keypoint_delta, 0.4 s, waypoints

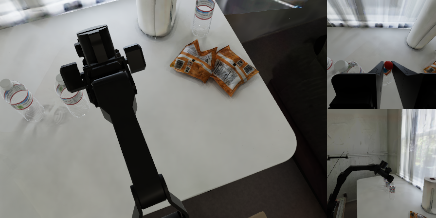R -150 582 405, -28 64 72, 93 0 37, 12. Camera 815, 1 91 43, 100 -1 0

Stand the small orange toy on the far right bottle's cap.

R497504506505499501496500498
